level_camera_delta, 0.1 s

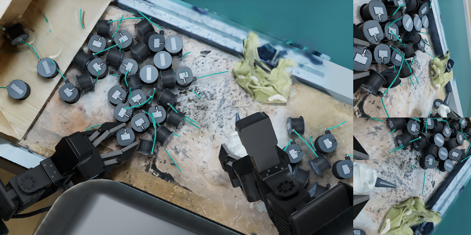R 115 818 77, -20 82 53, 92 -3 40, 52. L -99 877 96, 71 53 47, 55 1 -83, 36. Camera 898, 0 99 15, 100 0 0

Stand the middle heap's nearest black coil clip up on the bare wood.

R501499500500497499490 L499493499500500500464
